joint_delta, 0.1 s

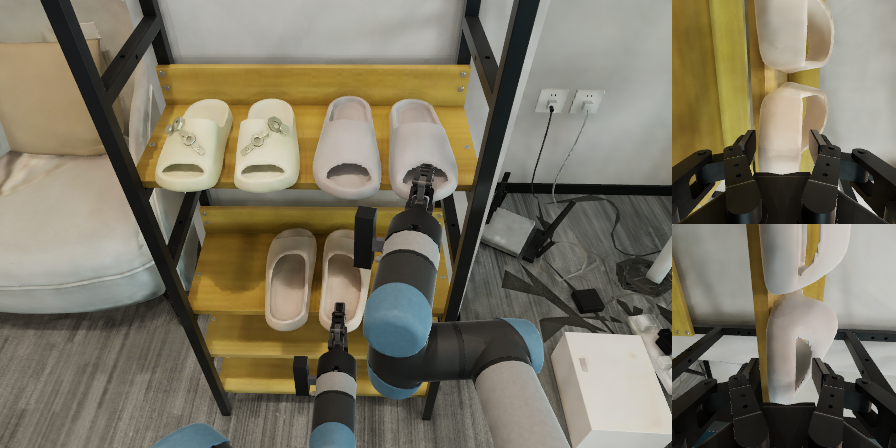R joints -175 -73 85 -184 -107 -89, 743 -119 866, 97 -21 -13, 14 0 99, 51. L joints -219 -44 102 -229 -52 -97, 739 14 498, 99 -2 -13, 13 1 99, 51. Camera 151 -9 1401, 69 3 -72, 4 -100 -1

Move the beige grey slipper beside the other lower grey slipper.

R506480522499494501511 L487483531488512497511
